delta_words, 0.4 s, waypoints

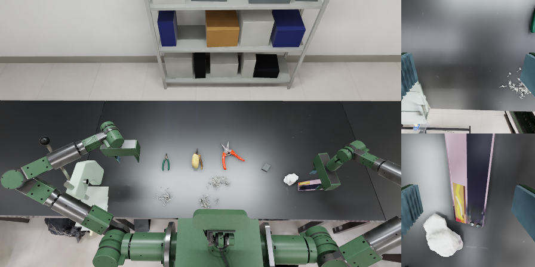R 553 1132 415, 0 100 0, 10 0 -99, 76. L -373 1024 489, -1 100 0, 100 1 2, 86. Camera 1206, -2 85 52, 100 2 0

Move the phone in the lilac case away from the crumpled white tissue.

R right 6 down 22 near 2 cw 1 open 1 L right 0 tipaway 0
